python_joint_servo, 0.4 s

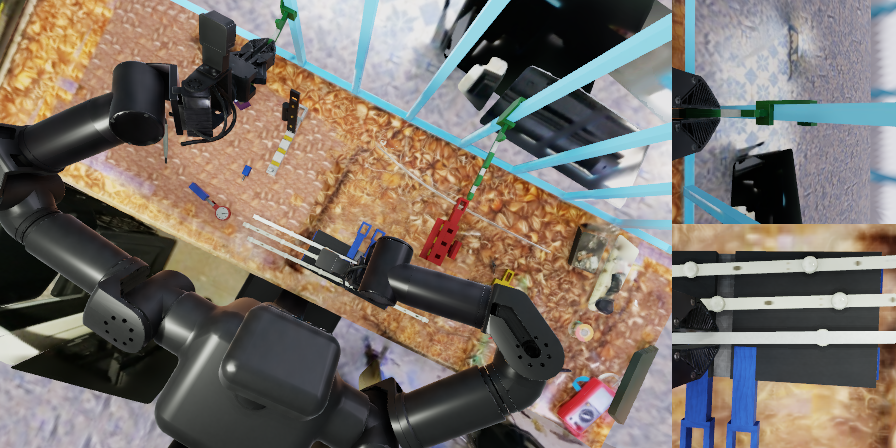R joints 70 -151 -59 -138 -105 62 -21, 210 -105 28, 0 0 -100, 99 10 0, 11. L joints -116 85 -102 -125 124 30 54, 531 343 291, 80 7 -60, 8 -100 0, 8. Camera 295 32 996, -1 -1 -100, 52 -86 0
right.servo_j([1.227, -2.640, -1.038, -2.402, -1.831, 1.079, -0.371])
right.gripper.move(0.011)
left.servo_j([-2.021, 1.492, -1.778, -2.184, 2.162, 0.530, 0.935])
left.gripper.move(0.008)

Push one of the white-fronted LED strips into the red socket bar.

right.gripper.move(0.000)
left.servo_j([-2.000, 1.514, -1.796, -2.221, 2.101, 0.477, 0.917])
left.gripper.move(0.000)
